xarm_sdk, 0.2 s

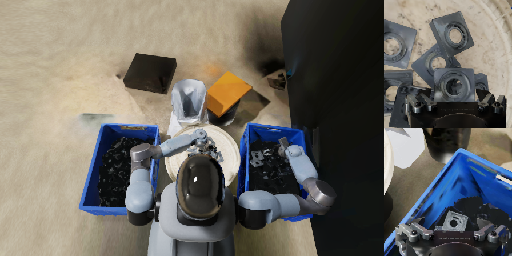R 500 -512 68, 46 21 -87, 42 -91 0, 97. L 449 -102 60, 3 -28 -96, 11 -95 29, 86. Camera -129 30 1471, 48 0 -87, 3 -100 2
right.set_servo_cartesian([500.3, -511.8, 68.3, 179.7, -30.0, 25.1])
right.set_gripper_position(799)
left.set_servo_cartesian([448.6, -102.5, 60.4, 163.3, 0.0, 6.5])
left.set_gripper_position(706)

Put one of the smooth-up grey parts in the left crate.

right.set_gripper_position(797)
left.set_servo_cartesian([450.4, -102.8, 61.2, 163.2, 0.2, 6.5])
left.set_gripper_position(364)
